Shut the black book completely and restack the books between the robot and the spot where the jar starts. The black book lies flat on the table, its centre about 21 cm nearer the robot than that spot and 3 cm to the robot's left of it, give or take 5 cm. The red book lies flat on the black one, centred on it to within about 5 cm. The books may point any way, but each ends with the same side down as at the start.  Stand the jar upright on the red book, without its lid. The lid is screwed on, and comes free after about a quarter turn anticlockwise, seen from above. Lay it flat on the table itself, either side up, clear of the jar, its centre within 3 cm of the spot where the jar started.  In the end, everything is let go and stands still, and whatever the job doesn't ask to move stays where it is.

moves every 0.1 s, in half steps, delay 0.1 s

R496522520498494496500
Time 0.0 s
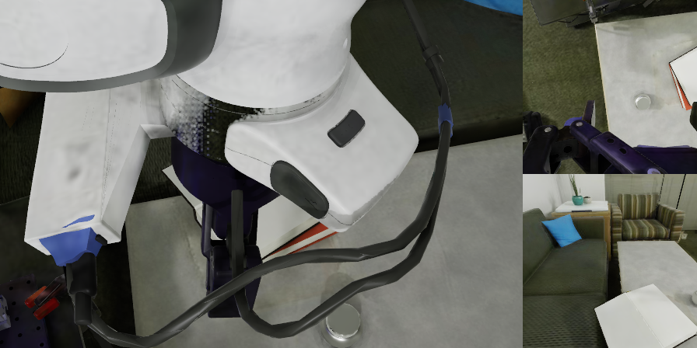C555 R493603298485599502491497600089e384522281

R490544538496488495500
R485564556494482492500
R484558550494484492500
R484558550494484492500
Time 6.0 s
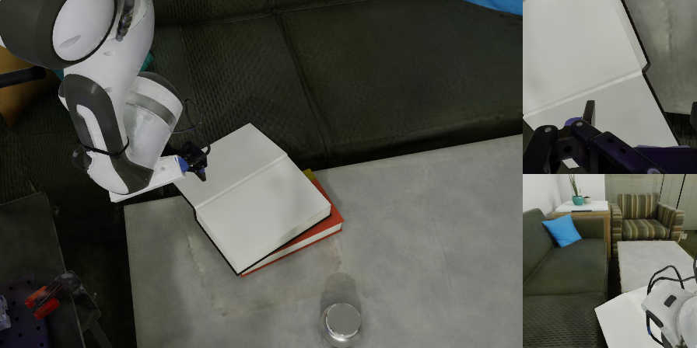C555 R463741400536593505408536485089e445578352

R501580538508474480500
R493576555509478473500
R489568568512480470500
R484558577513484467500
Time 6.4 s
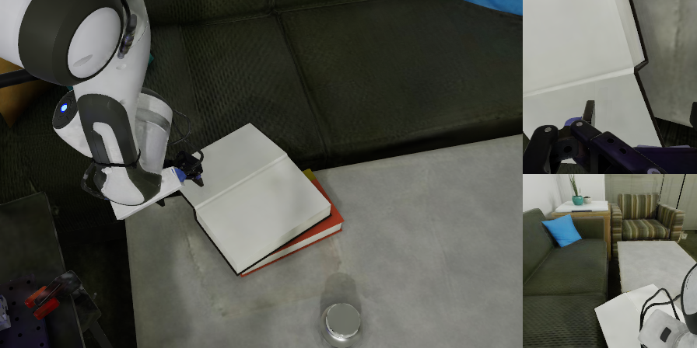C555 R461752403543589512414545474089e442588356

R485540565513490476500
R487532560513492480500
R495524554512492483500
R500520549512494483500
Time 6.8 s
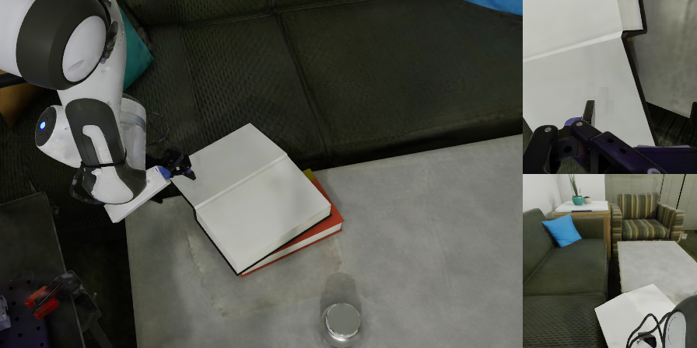C555 R457758411552583518422556470089e435596361

R500518545510494484500
R497516539509496487500
R495516536508496489500
R496514533508496489500
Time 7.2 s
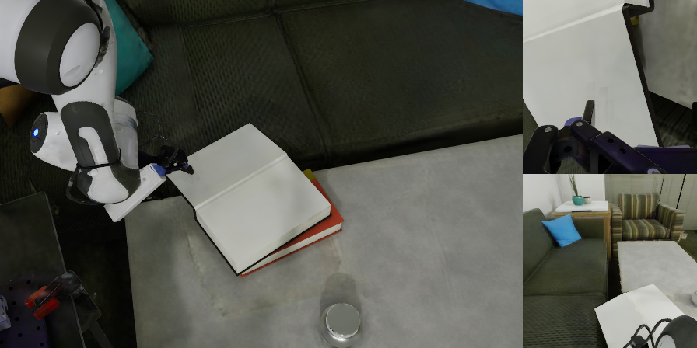C555 R457760416557579522427561469089e432600363

R498512532508496489500
R498510532509498491500
R497510530507498492500
R499506525508498494500
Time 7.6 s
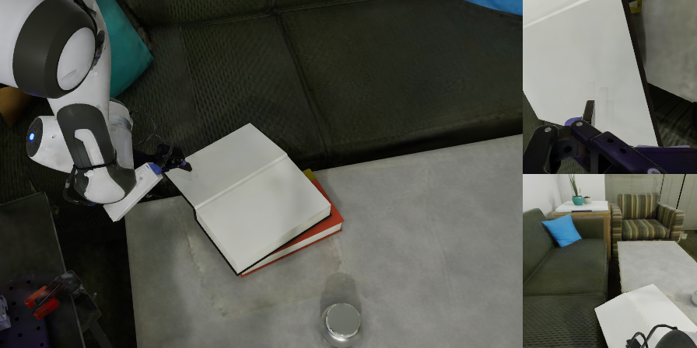C555 R456762419560576524430564469089e430603364

R501504520506500495500
R503502514505500497500
R503502512505500497500
R503500512
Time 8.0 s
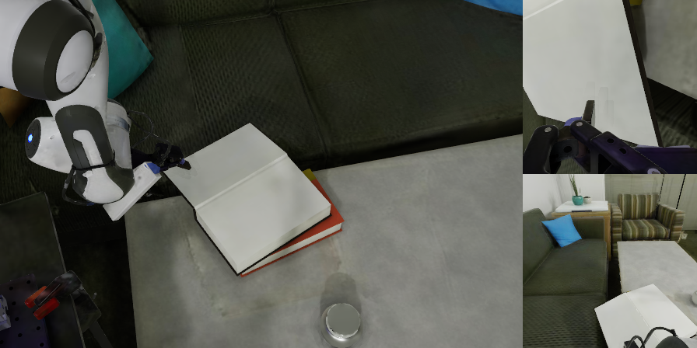C555 R455762420560576525431565469089e429605364

R503500512
R503500510
R501502506
R500502504
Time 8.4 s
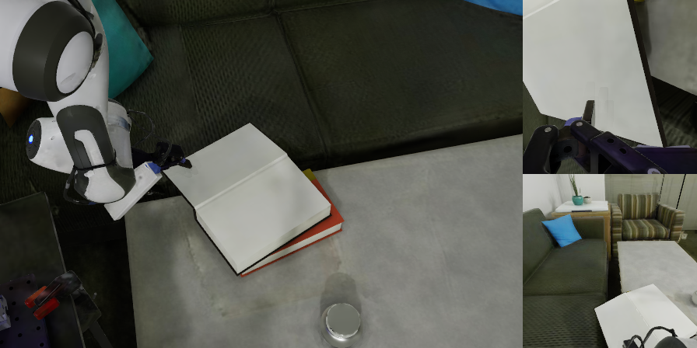C555 R456762421561575526431566470089e429605364

hold
hold
hold
hold
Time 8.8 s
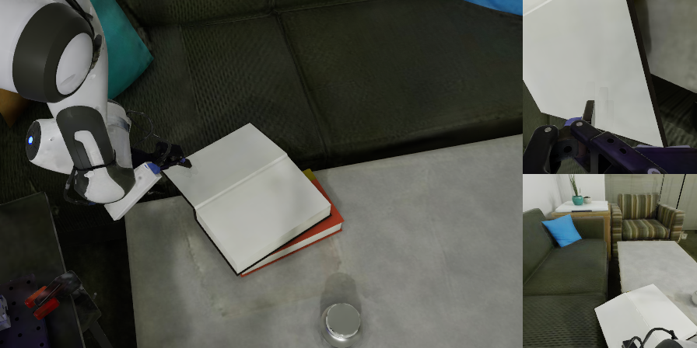C555 R456763421561574527432567470089e429606364

hold
R518504505
R537508511
R554514516500502500500
R565520515
R547508510
R528496506495498504500
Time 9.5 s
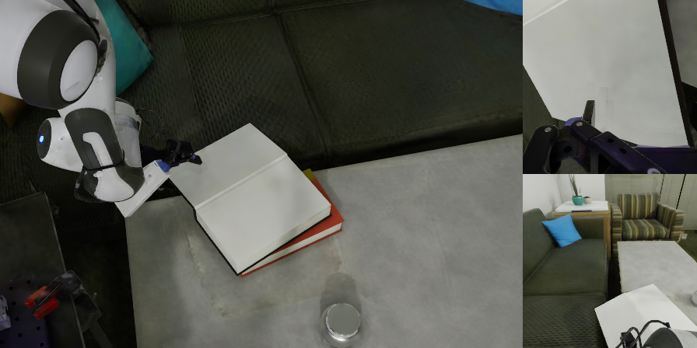C555 R462763424563572527433569473089e430607364

R509464505495494503500
R499436507496492500500
R498410501496486497500
R502388495497482495500
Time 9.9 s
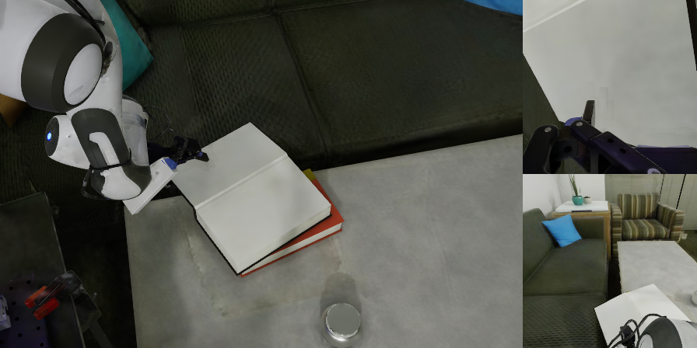C555 R465760426564572529434570473089e431605363

R510376480500478491500
R520374463502478490500
R533378444501486493500
R541386429497494495500
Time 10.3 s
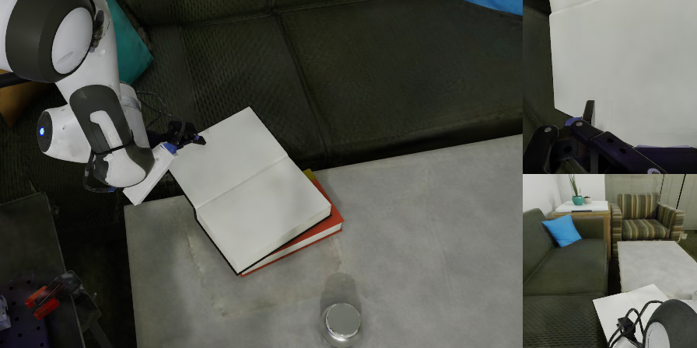C555 R465749427562569536439572467089e432595363

R548392421496506497500
R552396416495516503500
R566396412494522505500
R576394409493526508500
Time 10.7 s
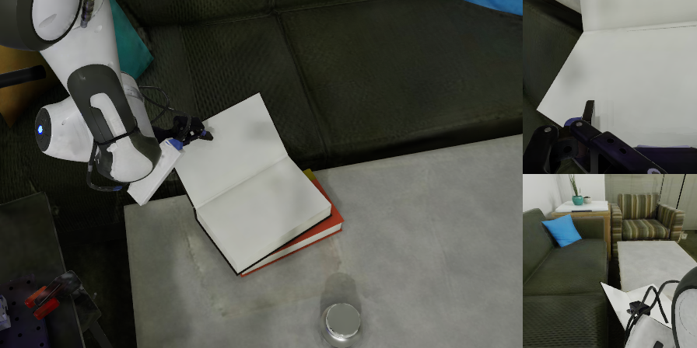C555 R471737420564568536440573468089e433583360

R582406408492530511494
R589418409493532512494
R580432418492528511495
R581452420490532512486
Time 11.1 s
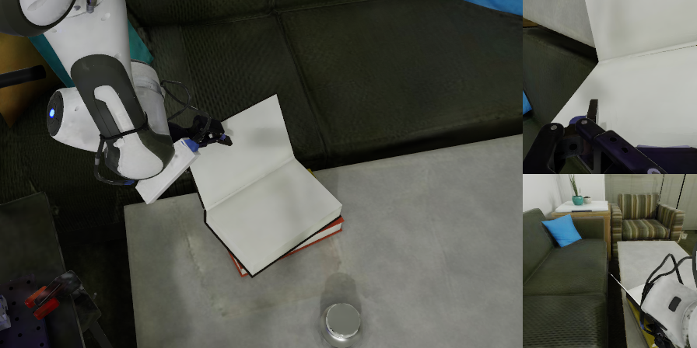C555 R481728411565571527433570476084e437574355

R578470419489536514486
R564478431488530512488
R567496436489534514481
R567510441493540517483
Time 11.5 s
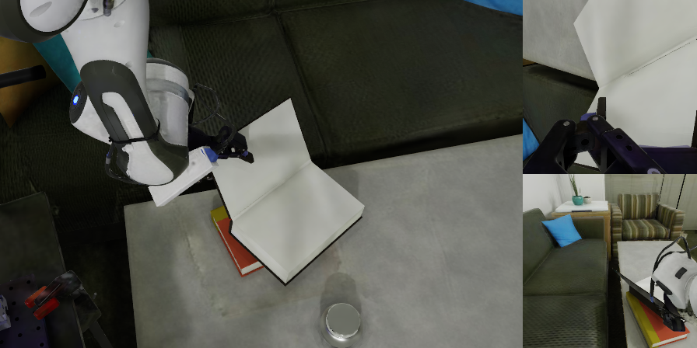C555 R491726402564575515426566487068e441571351

R567530450494546519470
R568550453495548522480
R565572464497548521471
R561588475500548522481
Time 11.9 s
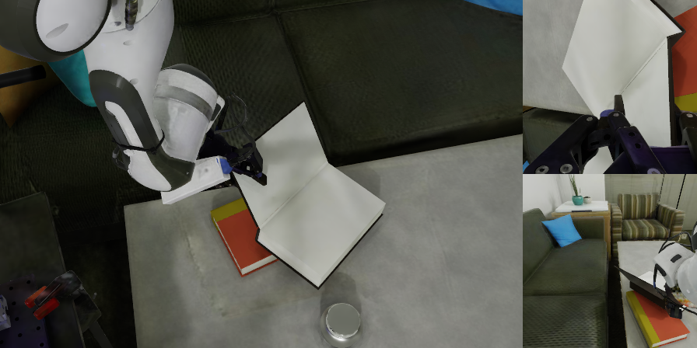C555 R499729394561580498421561505039e446574349

R545572487500532518484
R534568497500526513482
R526564498501522511490
R518560500500520509484
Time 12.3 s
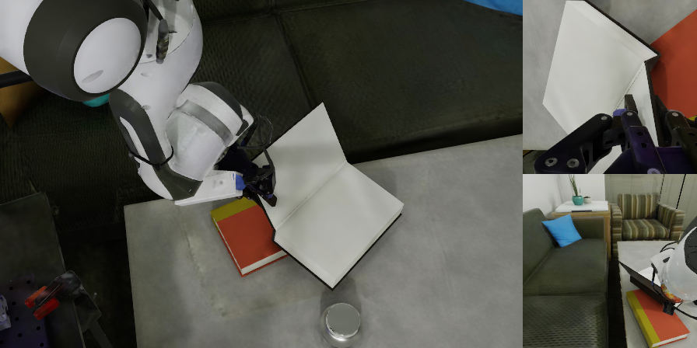C555 R504739391554583488419555520016e451583348

R517558498498520505493
R516558497497516504493
R500500500500500500493
hold
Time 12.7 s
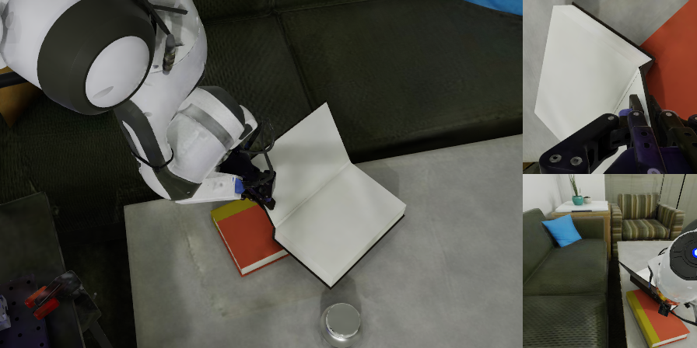C555 R505743392553584486420555526011e452587349

R500500496
R500500496
R489496501
R480494505
R467494510
R454494516
R443494521
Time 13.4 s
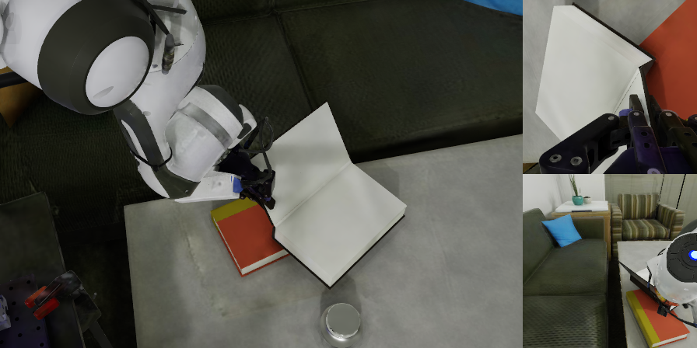C555 R504743393553583485421555527011e452588349

R434494524
R428494526
R426494525500496504490
R425492524502496508490
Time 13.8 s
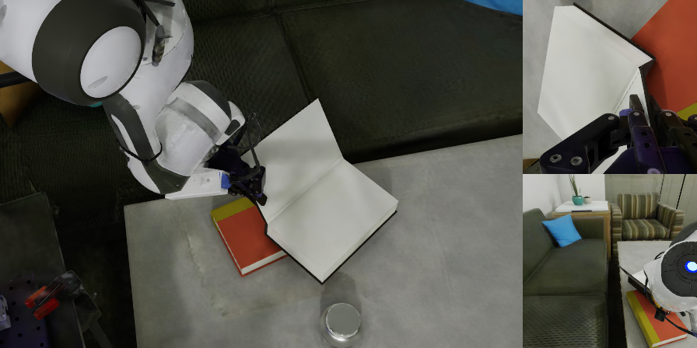C555 R499743395555582485422557527011e449588352

R425492524503496510490
R426492521504496513490
R426490521505496515490
R427488520506496517490
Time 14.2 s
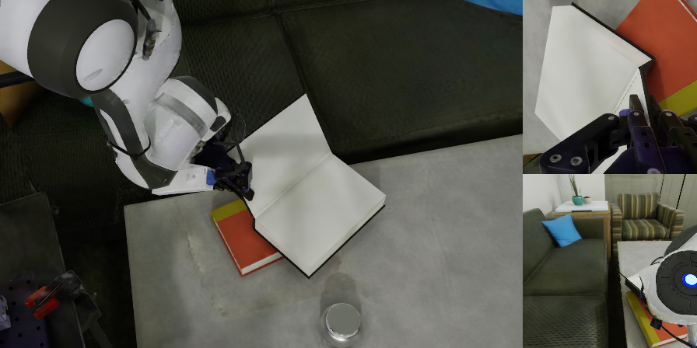C555 R493744398554583487422556528011e447588353

R431488518506496517490
R435486517506496517490
R444486512505494515490
R444486512505494515490
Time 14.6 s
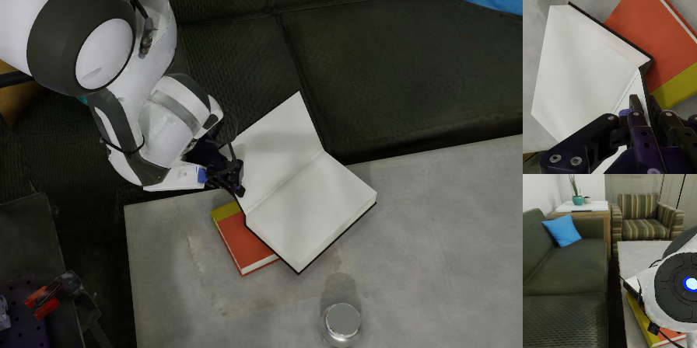C555 R489744400552584488421553530011e447587353

R444488512506494517490
R442488513506494517490
R440488514506494517490
R440488514506494517490
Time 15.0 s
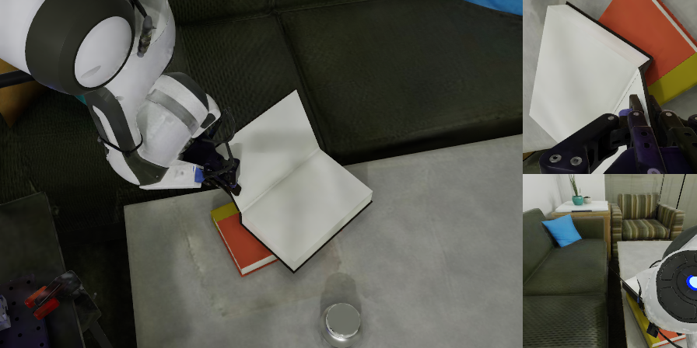C555 R487744401551586489420551531011e447587353

R445488511505494515490
R451490509504494513490
R454490507504494513490
R456490506504494513490
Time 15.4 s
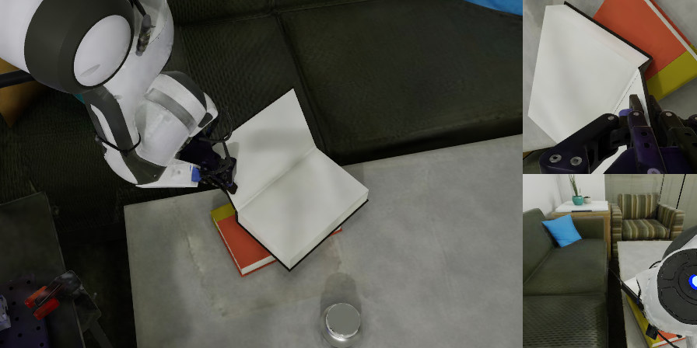C555 R485744402550586490419550531011e446586353

R456490506504494513490
R462490505503494510490
R470490503502494508490
R479492502501496506490
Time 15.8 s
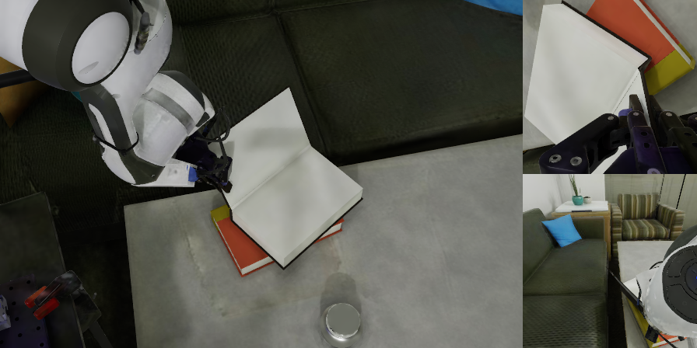C555 R482743403547588492417547531012e446585353

R488492499
R499494498
R507494496
R510496497
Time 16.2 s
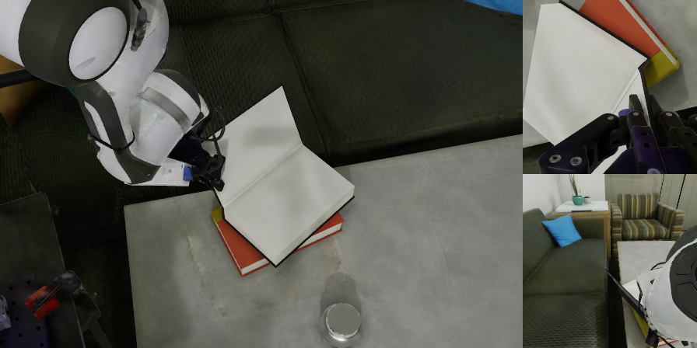C555 R479743403545589494416544530012e446584353

R510498497
R511498499
R500498504500500500490
R490498512502500504490
R481500516504500505490
R471500523505500506490
R462500527508500507490
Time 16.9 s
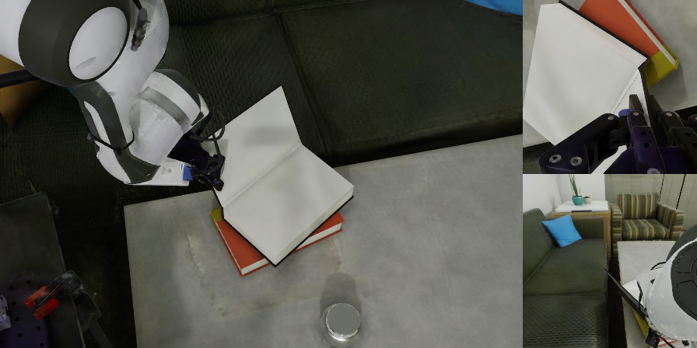C555 R478743403544590494415544530012e446583353

R457502530508500507490
R462502527507500505490
R467502523506502504490
R476502519
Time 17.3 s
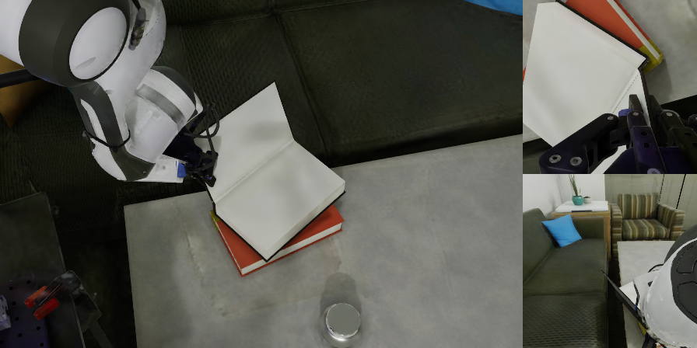C555 R474743406541591496414540530012e446583353

R479502517
R485500514503504501514
R486498513503504501511
R492492515507512501530
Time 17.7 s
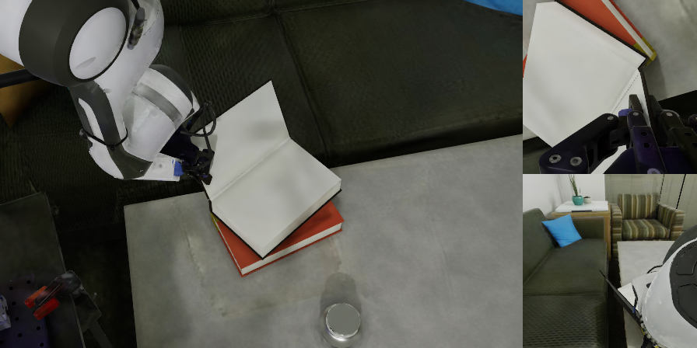C555 R472743407540591497413539530015e446583353

R505484515510522497523
R515478513513532496538
R519476511514540497533
R526470512511540495540
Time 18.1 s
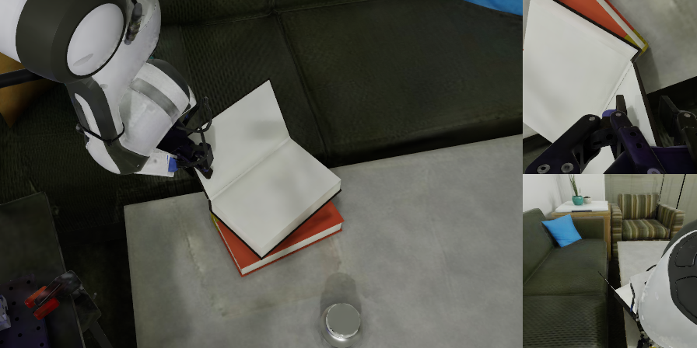C555 R470740409539592499414537536042e445582353

R533466513506536495532
R550452516488524490530
R567440518471510485521
R586430516461506484517
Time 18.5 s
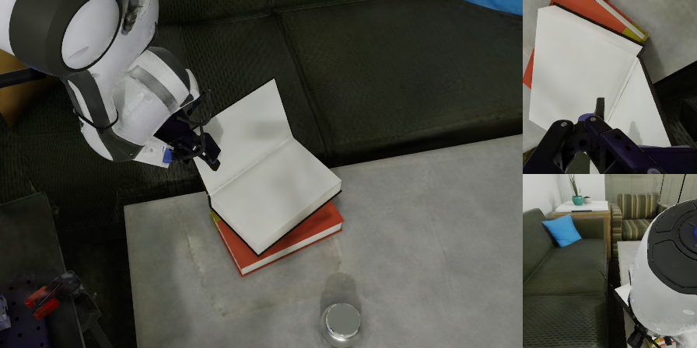C555 R472735412539592495419537545077e445579352

R596428513459506484508
R599444494469518486505
R599462476478526486500
R591478467486530489500
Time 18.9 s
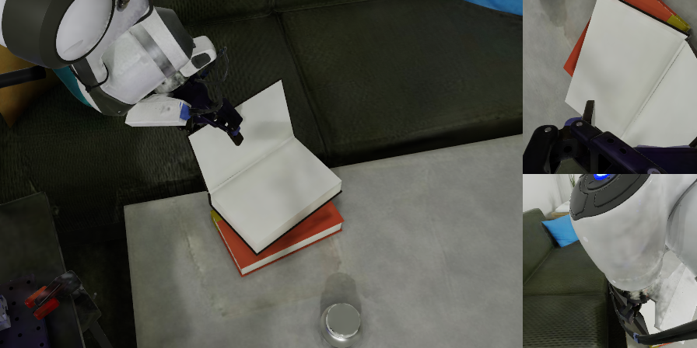C555 R484723414546587480422550539089e444576352

R592496457489528492500
R595508453492524493500
R590516456494520492500
R589534454495516494500
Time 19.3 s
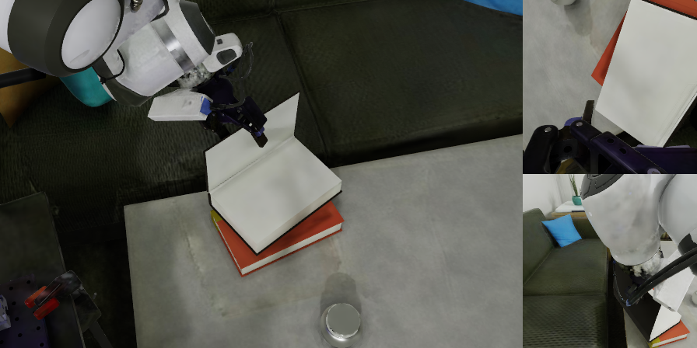C555 R496720409546584473428554543089e447576350

R585552456495512494500
R577560462496510495500
R575576467498504496500
R575588472499500498500
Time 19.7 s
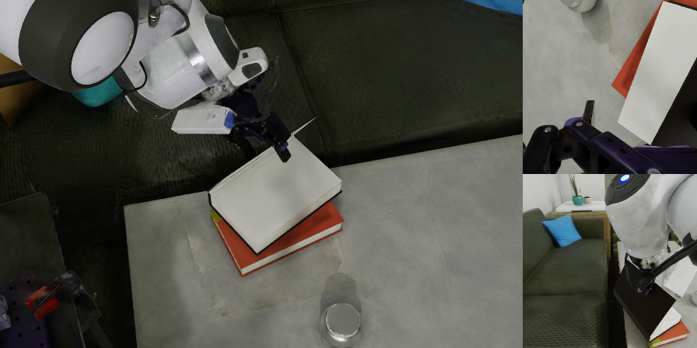C555 R506722402546583469430556544089e450579348

R571588476501496497500
R568596480500494496500
R564604484501494493500
R552600492500494491500
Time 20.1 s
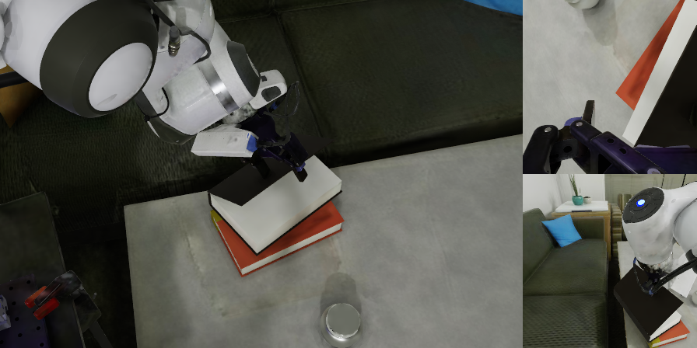C555 R514731397546584470428555542089e454586347

R544594499498496492500
R535586503498498492500
R529580506500500491500
R518536518502498486500
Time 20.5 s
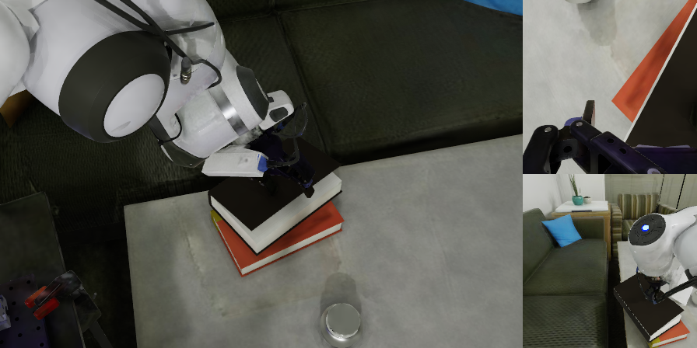C555 R517742395547583471427555539089e455595348

R504496527502498481500
R479478544504496471500
R457472552506496462500
R445474547507496459500
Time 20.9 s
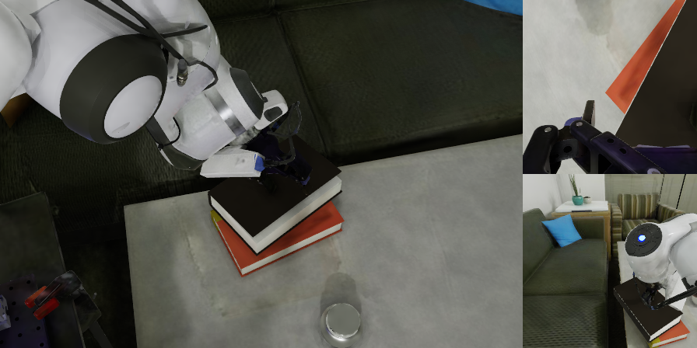C555 R515743400552581474427558537089e452597350

R438476542505496455500
R440474536504496454500
R448474535505496455500
R447478537508496452500
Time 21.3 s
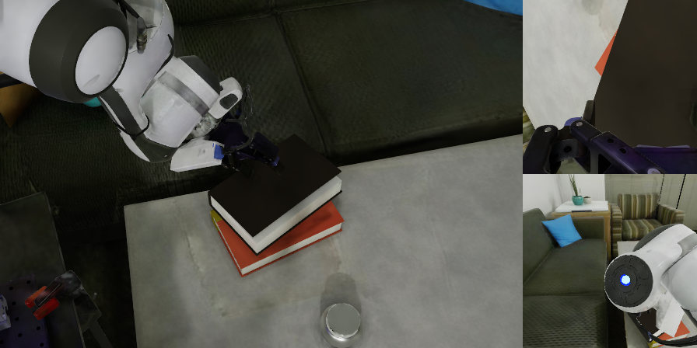C555 R503741409565573480435568534089e441596358

R452484539510496453500
R461492535509496455500
R480516523510496462500
R501534511508498467500
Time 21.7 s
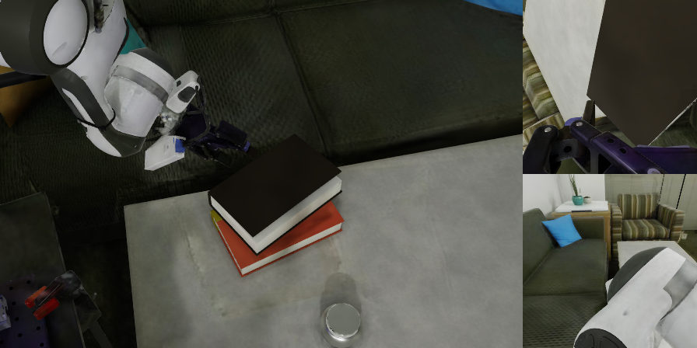C555 R492738415579560485446578532089e429598364

R517546507508498471500
R526546507509500473500
R526542512510500475500
R522536514511500477500
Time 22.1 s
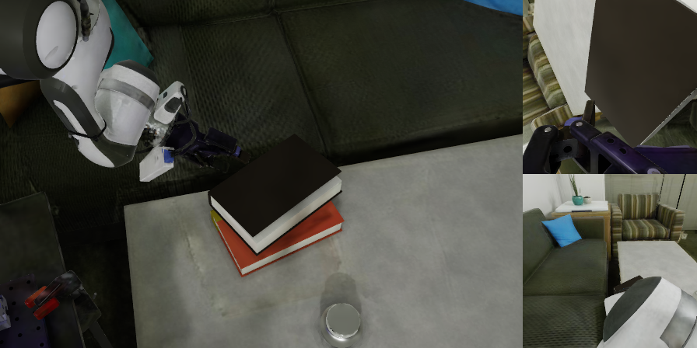C555 R491742414582555486451581531089e425603366

R517530516510500480500
R515528517510500480500
R515526517510500480500
R516524514510500480500
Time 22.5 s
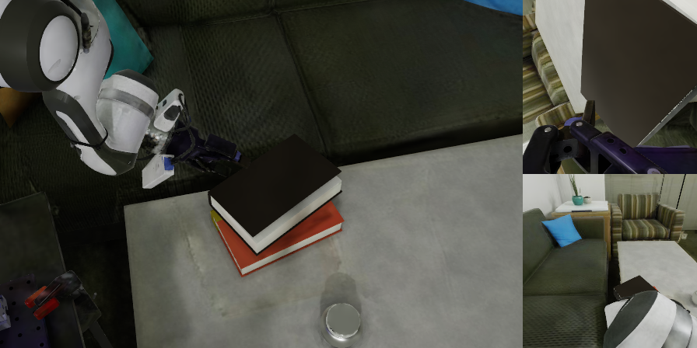C555 R491746415584552487453583531089e424608366

R515520513508500480500
R516514510509500482500
R516510510510500484500
R516506510508500485500
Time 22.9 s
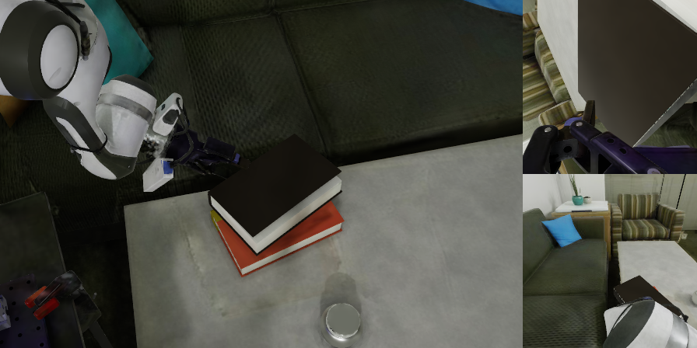C555 R491748415585550488455584531089e423611366

R516504510509502487500
R516504510509502487500
R512506510507500488500
R506506508505500491500
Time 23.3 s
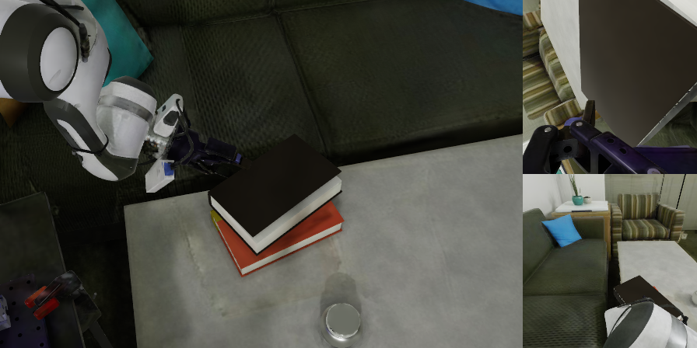C555 R493748416587548488458584533089e422613366

R504504507504500494500
R503502505
R504498503
R504496498
